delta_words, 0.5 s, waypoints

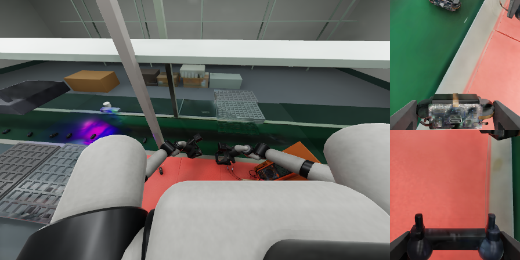R 141 612 344, -72 69 0, 0 -1 100, 64. L 25 608 395, 71 67 19, 34 -9 -94, 55. Base. Camera 694, 0 72 69, 100 0 0

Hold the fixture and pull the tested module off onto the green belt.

R right 0 tipaway 0 close 41 L left 26 down 29 away 37 tipnear 6 ccw 12 tipleft 14 close 41 B500500500
